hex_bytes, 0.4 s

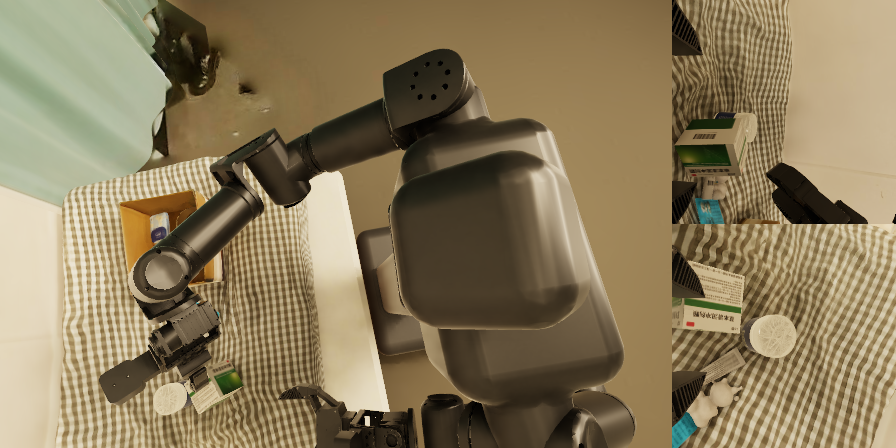R -298 775 -121, -28 87 -39, -64 13 75, 59. L -122 776 -222, -97 24 -1, -2 -1 100, 94. Camera 953, 0 97 22, 100 0 0

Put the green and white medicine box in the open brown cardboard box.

81C71D8707C88188795C3800800800800800800000
